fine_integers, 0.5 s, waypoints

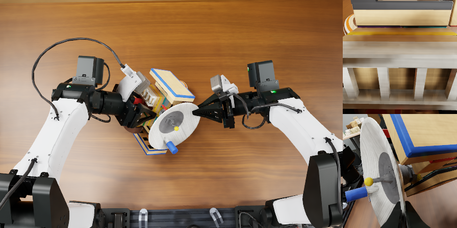R 272 -40 183, -7 97 -22, 95 0 -30, 4. L 294 95 154, 11 -75 -66, -77 -48 42, 63. Camera 33 30 903, 31 0 -95, -2 -100 0
27242,-3964,18259,-14754,-11532,-8339,410,29374,9502,15439,21511,-9617,5772,6316

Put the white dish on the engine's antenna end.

26954,-3958,17972,-14883,-11466,-8172,0,29483,9827,15114,21701,-9656,5853,5252
